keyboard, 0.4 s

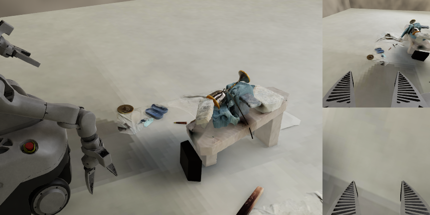R -242 1130 1278, 15 99 5, -71 14 -69, 119. L -575 737 1651, 64 63 43, 55 1 -83, 119. Base. Camera 1199, 0 51 86, 100 0 0

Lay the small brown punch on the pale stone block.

L> x1 B 19 -6 2.0
